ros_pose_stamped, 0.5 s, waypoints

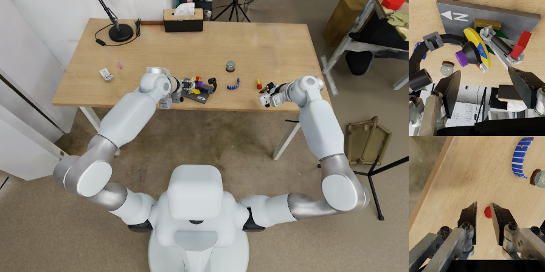R 536 -297 64, 59 25 -77, 64 44 63, 18. L 560 49 109, 66 -33 -68, 29 94 -18, 59. Camera -131 -18 877, 48 -1 -88, 0 -100 1
right_pose: {position: {x: 0.5359, y: -0.2966, z: 0.0644}, orientation: {x: 0.455, y: 0.824, z: 0.267, w: 0.208}}
right_gripper: {position: 0.0185}
left_pose: {position: {x: 0.5603, y: 0.0486, z: 0.1085}, orientation: {x: 0.100, y: 0.911, z: -0.141, w: 0.375}}
left_gripper: {position: 0.0592}

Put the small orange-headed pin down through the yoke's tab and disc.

right_pose: {position: {x: 0.5394, y: -0.3657, z: 0.0601}, orientation: {x: 0.275, y: 0.879, z: 0.107, w: 0.375}}
right_gripper: {position: 0.0176}
left_pose: {position: {x: 0.5597, y: 0.0725, z: 0.1245}, orientation: {x: -0.136, y: 0.905, z: -0.296, w: 0.274}}
left_gripper: {position: 0.0599}
